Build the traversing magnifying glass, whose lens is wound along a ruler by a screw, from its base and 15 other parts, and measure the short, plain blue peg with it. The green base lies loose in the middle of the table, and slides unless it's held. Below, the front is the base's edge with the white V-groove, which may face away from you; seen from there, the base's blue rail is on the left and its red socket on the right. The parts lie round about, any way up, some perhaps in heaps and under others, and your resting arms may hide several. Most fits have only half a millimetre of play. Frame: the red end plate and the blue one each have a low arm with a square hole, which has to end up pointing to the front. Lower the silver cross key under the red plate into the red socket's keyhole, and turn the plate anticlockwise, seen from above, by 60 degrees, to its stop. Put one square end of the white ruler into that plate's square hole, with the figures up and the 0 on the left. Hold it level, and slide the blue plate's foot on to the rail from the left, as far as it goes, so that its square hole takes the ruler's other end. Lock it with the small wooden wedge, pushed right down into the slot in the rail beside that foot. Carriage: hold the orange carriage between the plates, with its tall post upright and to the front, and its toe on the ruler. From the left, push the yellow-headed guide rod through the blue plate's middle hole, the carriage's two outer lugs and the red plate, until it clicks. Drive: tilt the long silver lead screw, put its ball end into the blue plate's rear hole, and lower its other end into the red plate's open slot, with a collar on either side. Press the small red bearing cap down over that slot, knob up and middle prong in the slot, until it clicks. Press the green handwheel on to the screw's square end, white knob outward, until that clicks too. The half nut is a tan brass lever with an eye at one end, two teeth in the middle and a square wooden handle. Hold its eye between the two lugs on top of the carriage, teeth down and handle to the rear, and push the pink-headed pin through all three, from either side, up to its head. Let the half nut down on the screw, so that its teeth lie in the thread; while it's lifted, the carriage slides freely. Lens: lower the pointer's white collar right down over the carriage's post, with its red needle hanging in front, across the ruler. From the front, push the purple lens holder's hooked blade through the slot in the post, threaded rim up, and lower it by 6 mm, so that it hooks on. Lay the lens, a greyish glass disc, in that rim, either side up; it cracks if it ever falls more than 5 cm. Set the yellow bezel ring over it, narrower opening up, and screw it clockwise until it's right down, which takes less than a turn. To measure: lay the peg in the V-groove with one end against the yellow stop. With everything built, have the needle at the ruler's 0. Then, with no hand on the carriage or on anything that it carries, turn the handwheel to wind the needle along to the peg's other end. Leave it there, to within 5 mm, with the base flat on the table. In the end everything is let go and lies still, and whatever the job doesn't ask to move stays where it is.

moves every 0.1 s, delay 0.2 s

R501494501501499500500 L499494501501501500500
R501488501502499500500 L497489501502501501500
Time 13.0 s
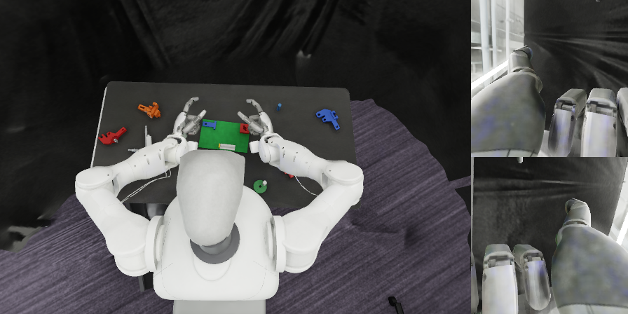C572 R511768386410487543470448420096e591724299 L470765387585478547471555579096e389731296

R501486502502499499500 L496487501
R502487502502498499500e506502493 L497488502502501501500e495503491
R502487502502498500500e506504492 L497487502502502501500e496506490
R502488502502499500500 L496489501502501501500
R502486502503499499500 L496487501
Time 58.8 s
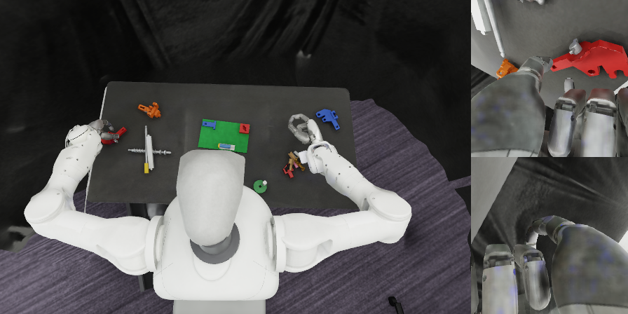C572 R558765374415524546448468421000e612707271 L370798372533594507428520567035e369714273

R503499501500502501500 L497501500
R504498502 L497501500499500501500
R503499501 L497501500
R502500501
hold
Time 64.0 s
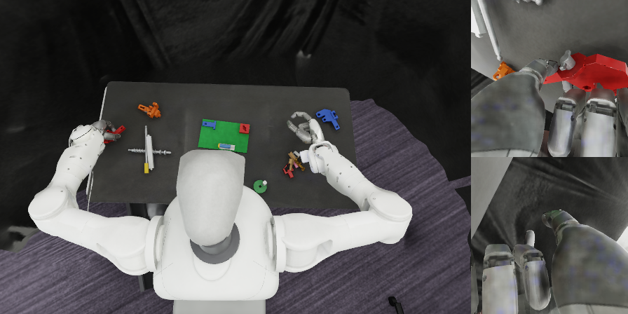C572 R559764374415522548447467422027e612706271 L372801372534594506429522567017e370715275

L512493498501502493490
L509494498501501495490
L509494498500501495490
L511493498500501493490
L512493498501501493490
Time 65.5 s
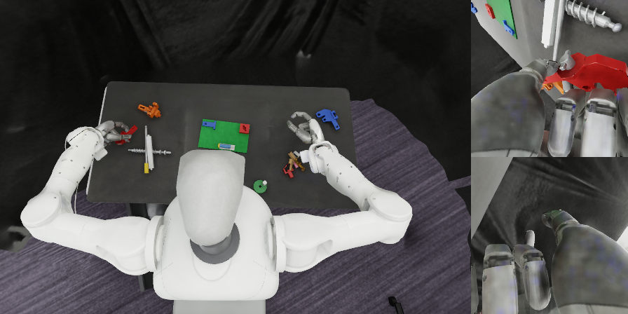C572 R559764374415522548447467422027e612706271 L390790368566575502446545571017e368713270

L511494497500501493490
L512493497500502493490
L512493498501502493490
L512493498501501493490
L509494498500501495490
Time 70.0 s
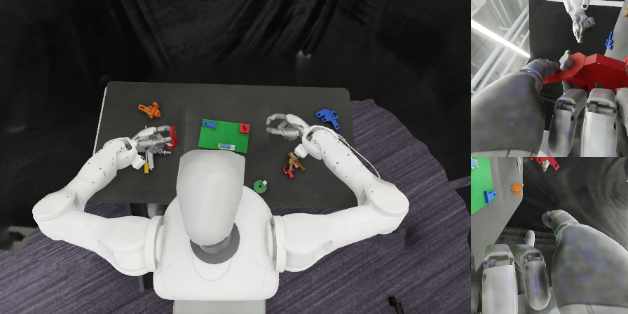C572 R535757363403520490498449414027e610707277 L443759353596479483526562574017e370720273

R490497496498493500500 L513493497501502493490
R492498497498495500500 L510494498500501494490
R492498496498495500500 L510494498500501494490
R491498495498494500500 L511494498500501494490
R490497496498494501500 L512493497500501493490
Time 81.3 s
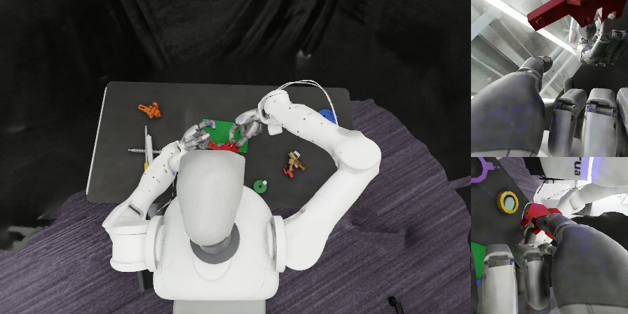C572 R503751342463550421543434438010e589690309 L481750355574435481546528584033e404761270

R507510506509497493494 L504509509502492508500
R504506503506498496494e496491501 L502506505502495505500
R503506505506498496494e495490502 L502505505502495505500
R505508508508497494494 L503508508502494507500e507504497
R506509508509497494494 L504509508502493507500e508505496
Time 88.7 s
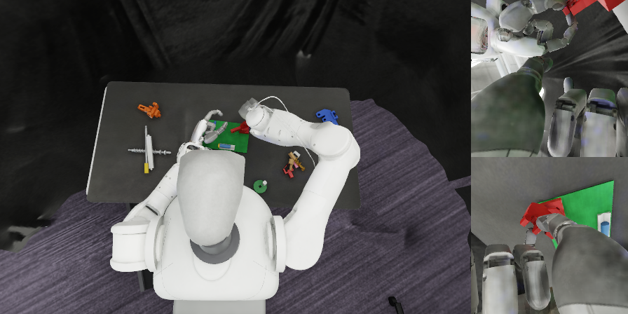C572 R520788383524596512541502409010e575691318 L492777380591504542458505590034e418766271

R500503500
R500503500
R500503500
R500503500
hold
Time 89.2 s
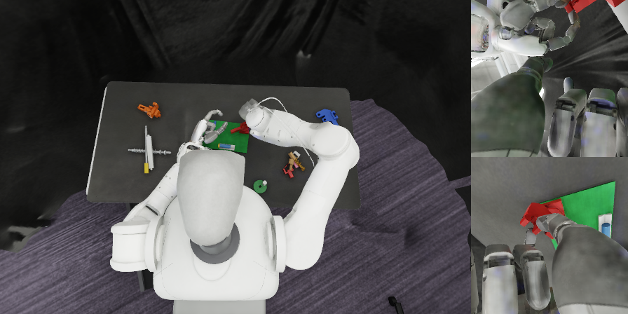C572 R520789383524596513541502409010e575692318 L492777380591504542458505590034e418766271

hold
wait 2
R500501500500500501494
R500503500
R501503500499500501494
R500503500
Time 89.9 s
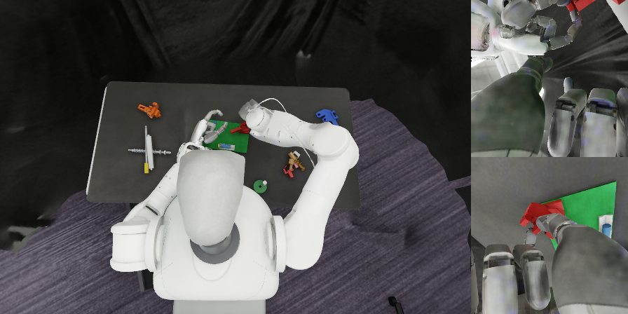C572 R520790383523596513541502409010e575692319 L492777380591504542458505590034e418766271

R500503500
R500503500
hold
hold
hold
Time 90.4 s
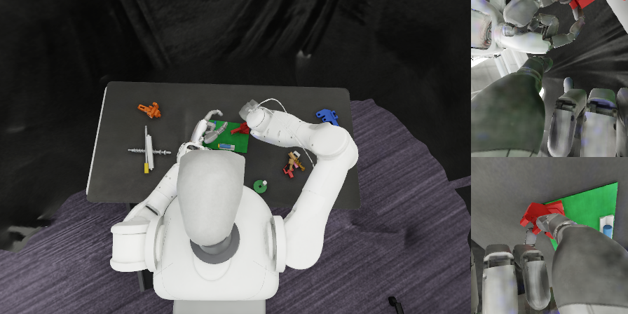C572 R520791383523597512541502409010e575693319 L492777380591504542458505590034e418766271

hold
R499501501500494500494
R498501502500487500494
R498501502500485500494
R498501501500486500494
R498501501500486500494
R498501501500485500494
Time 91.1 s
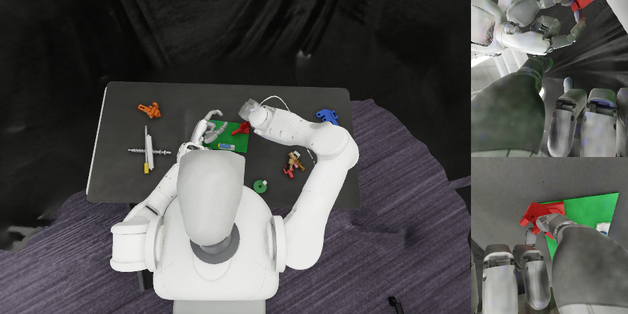C572 R520791384520597516556502417009e574692319 L492777380591504542458505590034e418766271

R498501501499485500494
R498501501499486500494
R497501501500486500494
R497501501500485500494
R497501501500485500494
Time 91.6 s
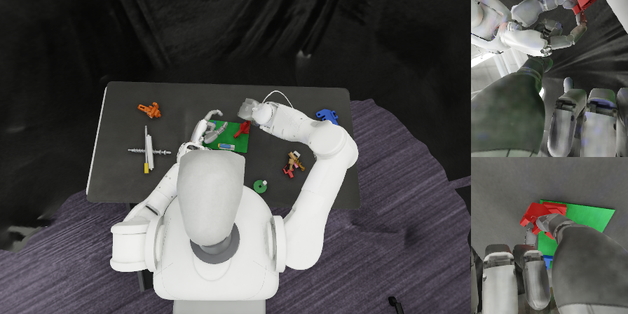C572 R519791385515597521576502436009e573692319 L492777380591504542458505590034e418766271

R497501501500486500494
R498501500500492500494
R498501500500492500494
R497501500499488500494
R497501499499491500494
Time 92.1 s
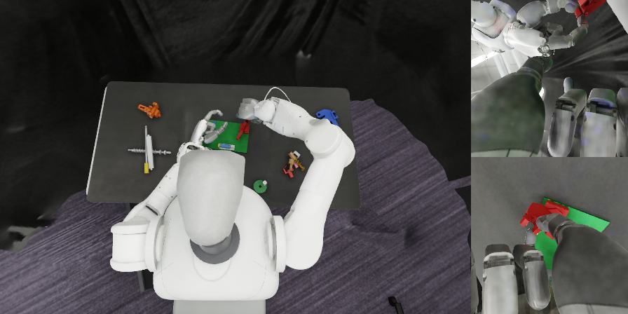C572 R518791386510596525589502455009e571693320 L492777380591504542458505590034e418766271

R497501499500491500494
R497501499500488500494
R498501499500491500494
R497501499500491500494
R497501499500488500494
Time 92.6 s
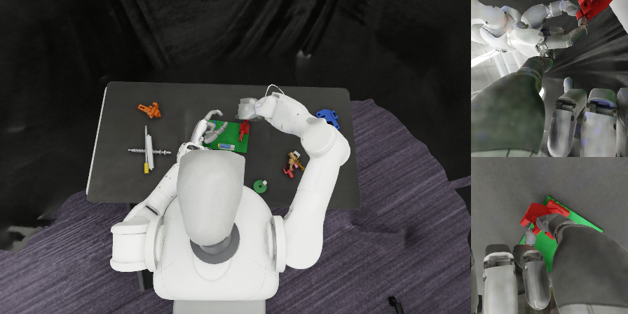C572 R517791387505596526596502472009e568695322 L492777380591504542458505590034e418766271

R498501499499491500494
R497501499499491500494e488500504
R496501499500488500494e485500504
R497501499500491500494
R499501499500497500494
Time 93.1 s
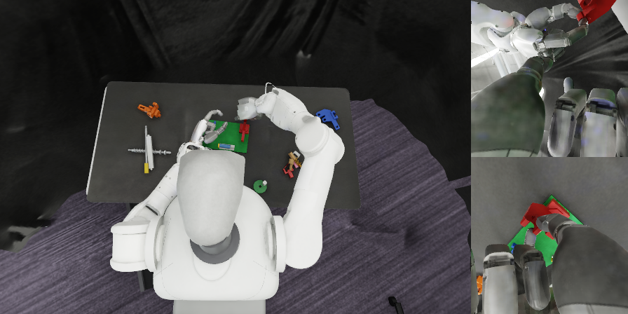C572 R516791387500596526600502491009e565696323 L492777380591504542458505590034e418766271

hold
hold
hold
R500501499499500500520
R500501499500500500520
R500501499500499500513
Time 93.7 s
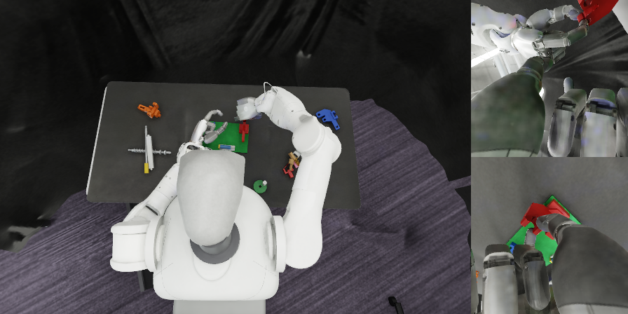C572 R515791387499596526600502496010e563696323 L492777380591504542458505590034e418766271

hold
hold
hold
hold
hold
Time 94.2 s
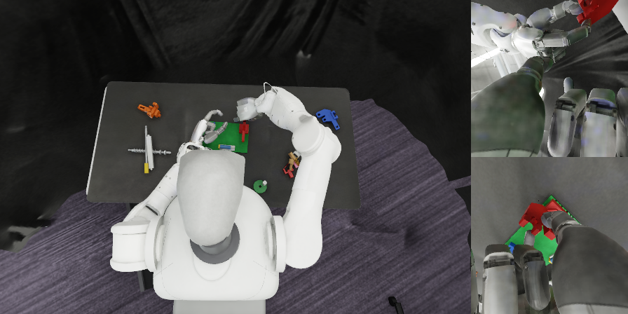C572 R516792387499597526600502496024e563696323 L492777380591504542458505590034e418766271

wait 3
R500494499500500500511
R501488498500500500511
R502486498500501500506
R501486498
R501488499e497484500
R507493499500504501500e500486499
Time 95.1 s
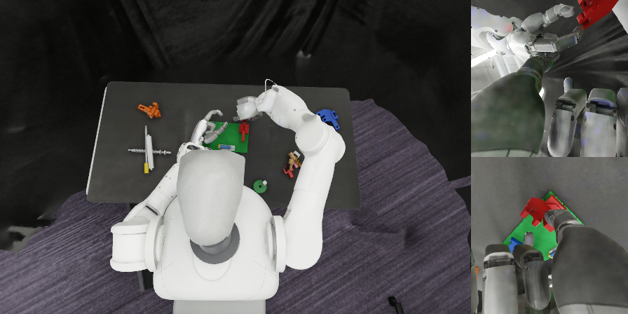C572 R515787386499597526600502496034e565693323 L492777380591504542458505590034e418766271

R511495500501507503500
R515496500500509504500
R514497500500508503500
R514497500500508503500
R514496500500509504500
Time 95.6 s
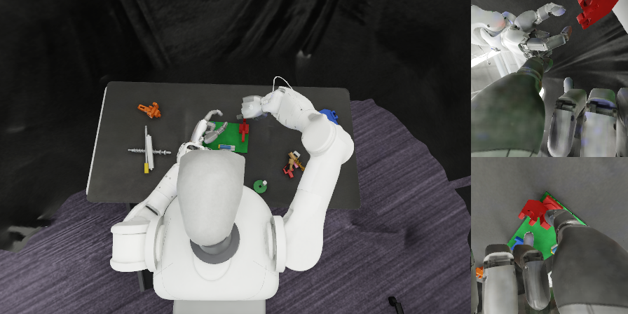C572 R520784385497596527599507486034e568687321 L492777380591504542458505590034e418766271

R514496500501509504500e510492495
R514497500501508503500e508492495
R514497500500508503500
R515498500500509504500
R515498500500509504500
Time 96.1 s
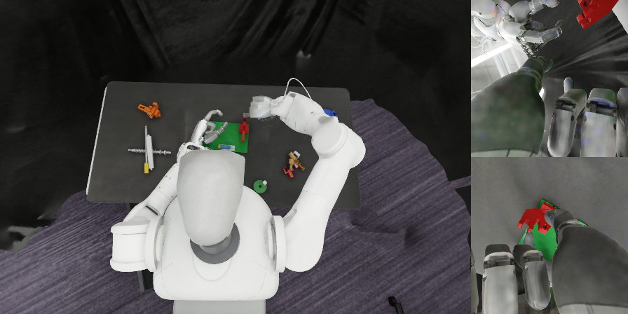C572 R527782385495596528595514471034e574684318 L492777380591504542458505590034e418766271

R514499500500509504500
R513500500500509504500
R514500500500509503500
R515500500501509503500
R514500500501508504500
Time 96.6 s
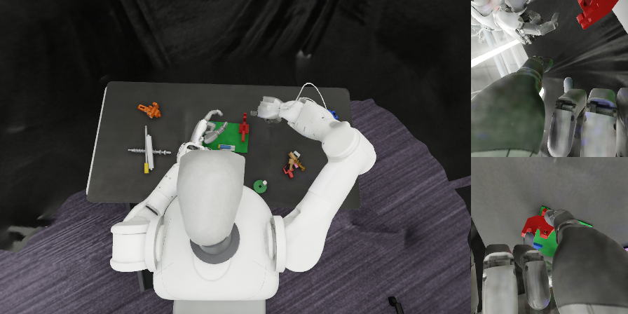C572 R533781384492595529587520456034e581684314 L492777380591504542458505590034e418766271

R513501500500508504500
R514502500500509504500
R515502500500509504500
R513502499500508503500
R513502499500508503500
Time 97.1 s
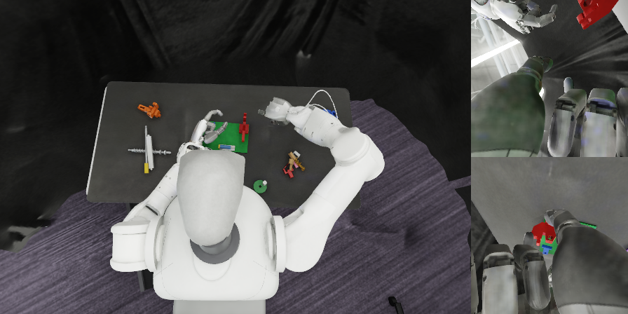C572 R540782384491594532578527443034e587685310 L492777380591504542458505590034e418766271

R514501500500509504500
R515502500500509504500
R514502500500508503500
R513502499500508504500
R514502499501509504500
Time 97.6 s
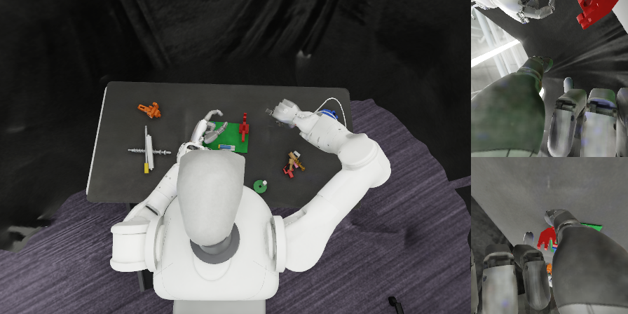C572 R547783384489594534566532432034e591686306 L492777380591504542458505590034e418766271

R515502500501509504500
R513501500500508503500
R513501499500508503500
R514502499500509504500
R514503499500509504500
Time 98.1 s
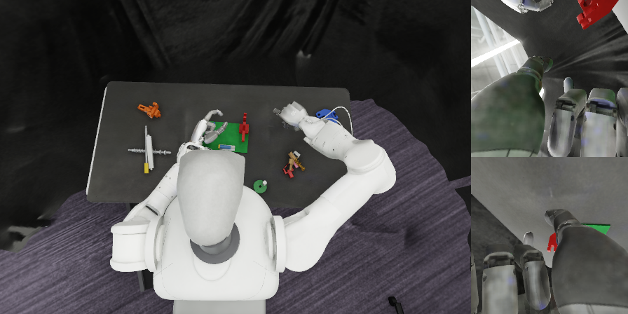C572 R554783383488592536552537423034e595688302 L492777380591504542458505590034e418766271

R513502500500508504500
R513501500500508504500
R514501500500509504500
R514502499500509504500
R513502499500508503500
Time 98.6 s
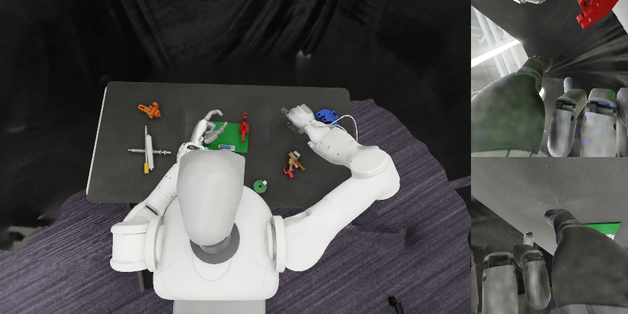C572 R561784383488591538536540416034e599689299 L492777380591504542458505590034e418766271

R513502500500508503500
R514502500501509504500
R515502499501509504500
R513501499500508504500
R513501500500508504500
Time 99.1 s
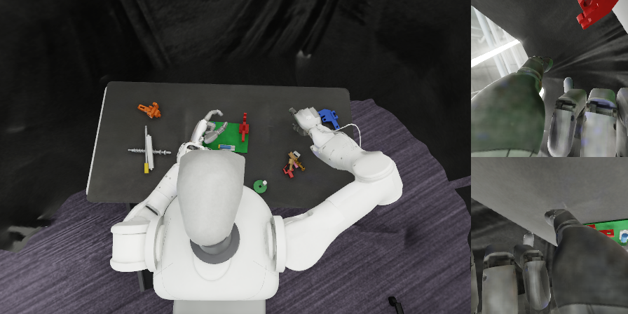C572 R568785383488590541519543412034e601691296 L492777380591504542458505590034e418766271

R514502500500509503500
R514502499500509503500
R513502499500508504500
R513502500500509504500
R514501500500509504500
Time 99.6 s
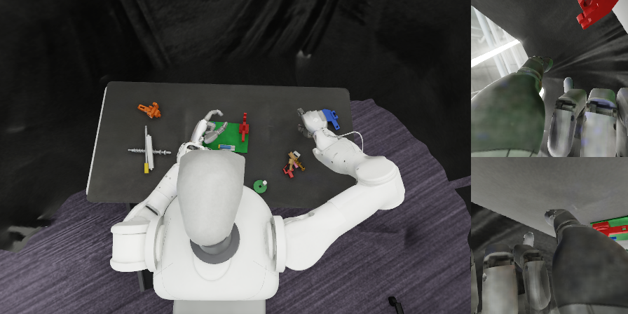C572 R575786382488589544502544410034e603693293 L492777380591504542458505590034e418766271

R514501499501509504500
R514502499501508503500
R513502499500508503500
R514502500500509504500
R514502500500509504500e505507492
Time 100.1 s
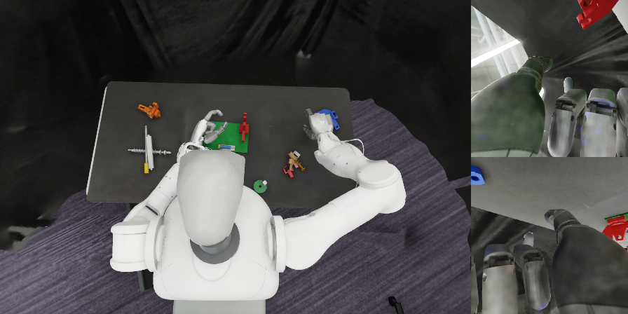C572 R581787382489588546485545412034e605694291 L492777380591504542458505590034e418766271

R513501500500508503500e505507492
R514502499500508503500
R514502499500509504500
R514502499500509504500
R513502499500508504500
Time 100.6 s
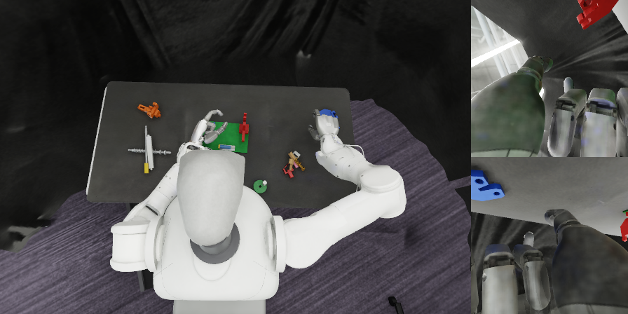C572 R588787382491587548468543416034e606697288 L492777380591504542458505590034e418766271

R514501500500508504500
R514501500501509503500
R514502499501509503500
R513502499500508504500
R514502500500508504500
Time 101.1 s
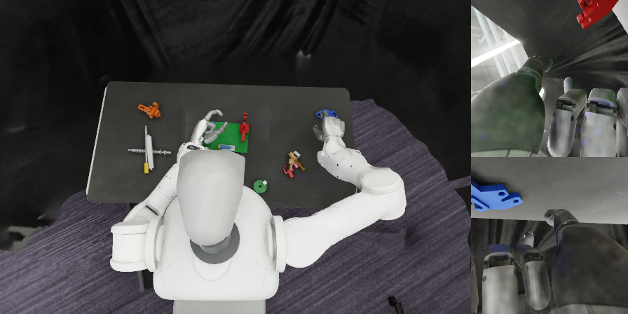C572 R595788382492586551452541423034e607698287 L492777380591504542458505590034e418766271

R514503500500508503500
R514503499500509503500
R513503499500508504500e502506496
R512504500500508504500e502507496
R513505499500509503500
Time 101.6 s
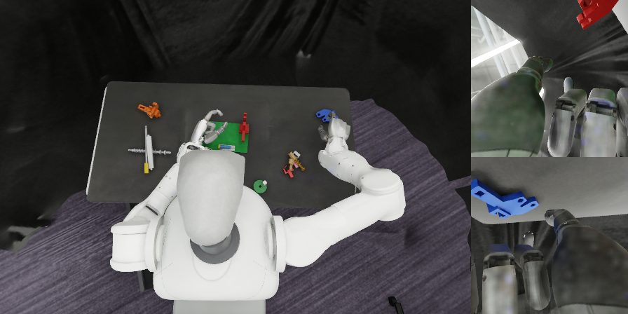C572 R602789382494585552437538432034e607699286 L492777380591504542458505590034e418766271

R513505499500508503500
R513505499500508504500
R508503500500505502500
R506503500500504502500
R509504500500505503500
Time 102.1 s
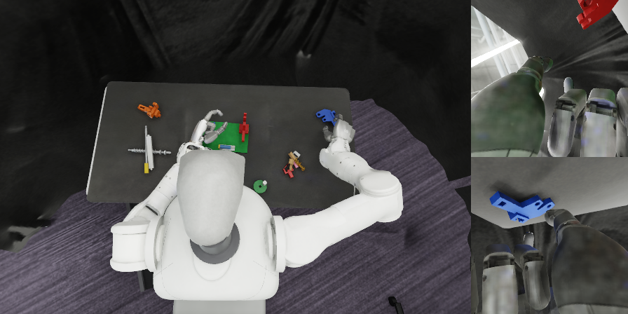C572 R609791381497585553426533442034e607702286 L492777380591504542458505590034e418766271

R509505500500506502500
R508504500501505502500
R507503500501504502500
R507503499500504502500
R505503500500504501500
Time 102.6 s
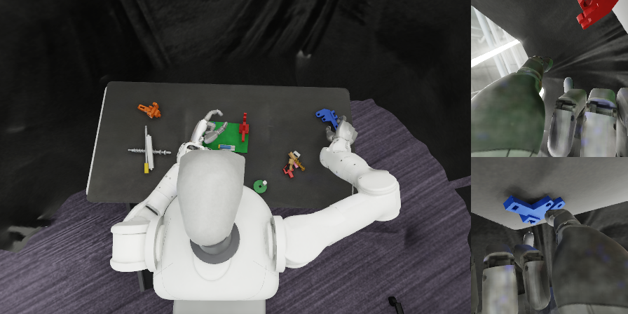C572 R613793381498584554419530449034e606703287 L492777380591504542458505590034e418766271

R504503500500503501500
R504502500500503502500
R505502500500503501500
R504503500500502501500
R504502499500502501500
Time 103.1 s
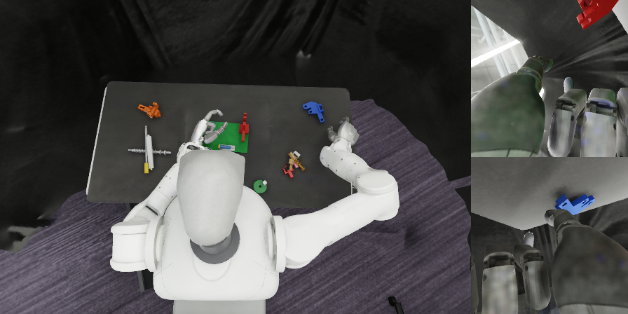C572 R616795381499584554415528455034e606705287 L492777380591504542458505590034e418766271

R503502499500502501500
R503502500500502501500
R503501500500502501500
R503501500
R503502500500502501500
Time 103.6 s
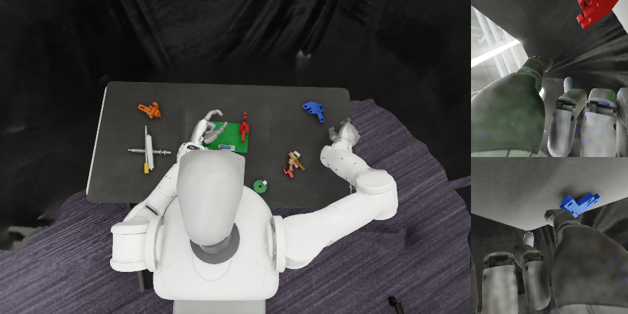C572 R618796381500584554413527458034e606705288 L492777380591504542458505590034e418766271

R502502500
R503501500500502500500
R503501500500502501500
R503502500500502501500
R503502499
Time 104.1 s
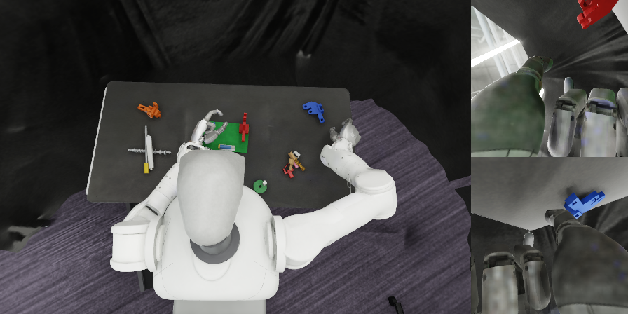C572 R620796381500584555411526461034e605706288 L492777380591504542458505590034e418766271

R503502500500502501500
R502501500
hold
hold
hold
